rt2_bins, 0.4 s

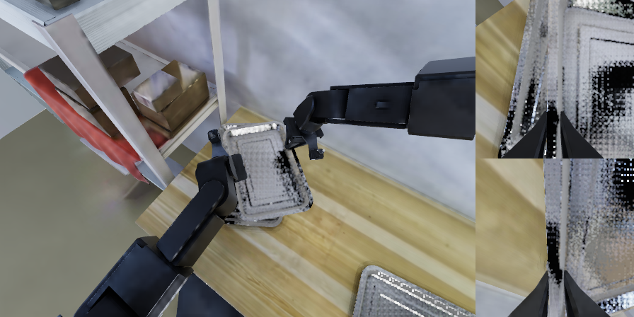R 578 -134 101, -4 25 -97, -17 95 25, 16. L 490 46 104, 45 -15 -88, 17 -95 25, 14. Base. Camera 221 24 646, 50 1 -87, -1 -100 -1

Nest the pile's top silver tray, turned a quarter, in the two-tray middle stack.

0 127 128 126 127 128 128 255 127 128 128 129 128 129 255 128 128 125
